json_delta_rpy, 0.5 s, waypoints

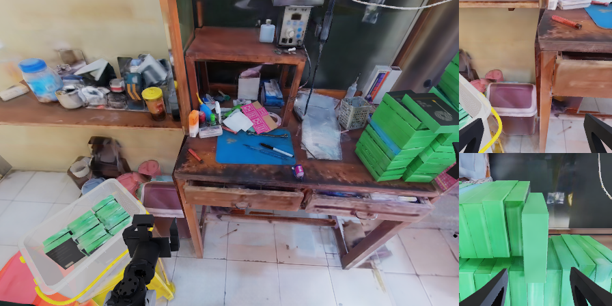R 547 -513 269, 100 8 0, 0 -1 100, 57. L 453 249 26, 94 0 -34, 0 -100 0, 89. Base. Camera 158 58 629, 68 -1 -73, -1 -100 1

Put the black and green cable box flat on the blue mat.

{"right": {"position": {"x": 18.6, "y": 4.9, "z": -10.0}, "grip": 0.62}, "left": {"position": {"x": 0.0, "y": 0.0, "z": -0.1}}}
